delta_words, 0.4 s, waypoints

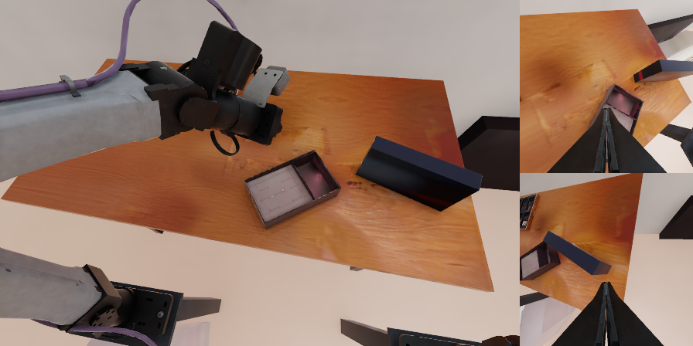R 426 363 159, -24 77 59, 96 29 1, 0. L 5 372 305, 54 76 37, 77 -26 -58, 0. Camera 543, -7 88 48, 100 7 0

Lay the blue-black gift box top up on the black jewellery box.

R right 9 down 77 away 7 tipaway 14 ccw 13 tipleft 14 L right 135 down 82 away 20 tipaway 4 cw 24 tipright 20
